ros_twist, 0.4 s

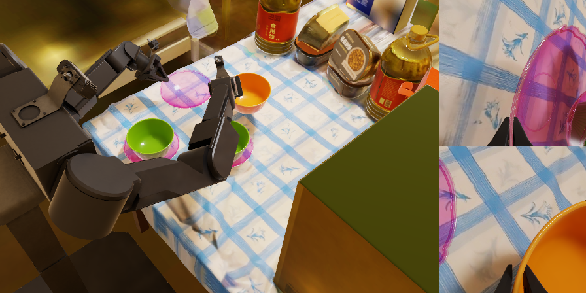R 615 140 120, 52 45 -73, 80 -55 23, 8. L 501 340 97, 55 -48 -68, 25 -68 69, 3. Camera -105 -686 1169, 40 49 -77, 77 -63 1

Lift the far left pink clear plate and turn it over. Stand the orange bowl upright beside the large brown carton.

right_twist: {linear: {x: -0.019, y: -0.209, z: 0.054}, angular: {x: -0.02, y: -0.02, z: -0.44}}
right_gripper: {position: 0.000}
left_twist: {linear: {x: 0.014, y: -0.121, z: 0.179}, angular: {x: 0.16, y: -0.60, z: -0.32}}
left_gripper: {position: 0.000}
